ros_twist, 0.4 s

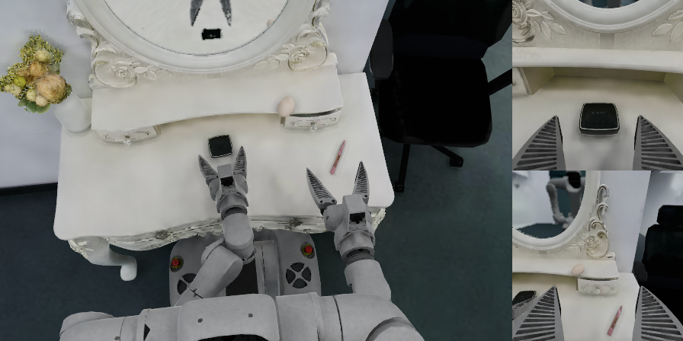R 360 -258 231, 94 0 -34, 1 -100 3, 119. L 512 23 40, 89 11 -43, 12 -99 0, 114. Camera -18 -42 1237, 37 -2 -93, -10 -100 -1

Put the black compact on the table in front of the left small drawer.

right_twist: {linear: {x: 0.000, y: 0.000, z: 0.000}, angular: {x: 0.00, y: 0.00, z: 0.00}}
right_gripper: {position: 0.119}
left_twist: {linear: {x: 0.053, y: 0.006, z: -0.043}, angular: {x: 0.01, y: 0.00, z: -0.01}}
left_gripper: {position: 0.093}
